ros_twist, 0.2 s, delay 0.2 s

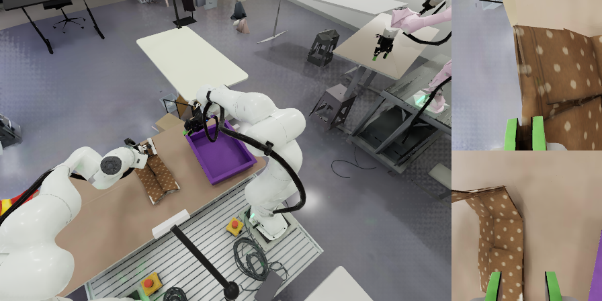R 540 -263 169, 15 73 -67, 1 -68 -73, 36. L 569 4 207, 67 -30 -68, -71 0 -70, 12. Camera -212 -10 1081, 47 -33 -82, -57 -82 0

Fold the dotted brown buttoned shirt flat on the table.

right_twist: {linear: {x: 0.000, y: 0.000, z: 0.000}, angular: {x: 0.00, y: 0.00, z: 0.00}}
right_gripper: {position: 0.035}
left_twist: {linear: {x: -0.137, y: 0.002, z: 0.011}, angular: {x: -0.03, y: -0.26, z: 0.03}}
left_gripper: {position: 0.000}
